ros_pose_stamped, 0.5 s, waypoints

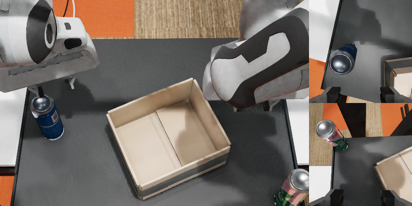R 408 -195 198, -18 -5 -98, 2 100 -6, 45. L 454 205 195, -22 -7 -97, 30 -95 0, 48. Camera -44 5 1000, 50 0 -87, -1 -100 0
right_pose: {position: {x: 0.4078, y: -0.1947, z: 0.1981}, orientation: {x: -0.013, y: -0.995, z: 0.027, w: 0.091}}
right_gripper: {position: 0.0452}
left_pose: {position: {x: 0.4543, y: 0.2050, z: 0.1951}, orientation: {x: 0.982, y: 0.152, z: -0.114, w: 0.019}}
left_gripper: {position: 0.0476}

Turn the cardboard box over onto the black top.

right_pose: {position: {x: 0.5004, y: -0.1327, z: 0.1736}, orientation: {x: 0.124, y: -0.970, z: 0.048, w: 0.203}}
right_gripper: {position: 0.0464}
left_pose: {position: {x: 0.4656, y: 0.1502, z: 0.1718}, orientation: {x: 0.957, y: 0.184, z: -0.219, w: 0.044}}
left_gripper: {position: 0.0431}
